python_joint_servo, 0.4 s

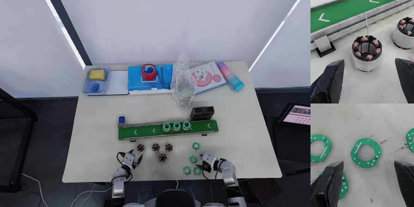R joints -1 -43 2 -3 6 19 61, 240 -174 40, 34 63 -70, 87 -49 -1, 53. L joints 10 24 7 -14 -10 20 -35, 276 169 58, 79 -44 -43, -48 -88 1, 53. Camera 51 51 1084, 46 1 -89, 0 -100 -2
right.servo_j([-0.013, -0.756, 0.039, -0.046, 0.101, 0.339, 1.059])
right.gripper.move(0.053)
left.servo_j([0.168, 0.420, 0.116, -0.243, -0.177, 0.349, -0.619])
left.gripper.move(0.053)

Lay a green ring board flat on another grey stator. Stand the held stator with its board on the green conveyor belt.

right.servo_j([-0.082, -0.663, 0.133, 0.091, 0.034, 0.267, 0.991])
right.gripper.move(0.054)
left.servo_j([0.012, 0.358, 0.040, 0.045, -0.108, 0.208, -0.588])
left.gripper.move(0.062)
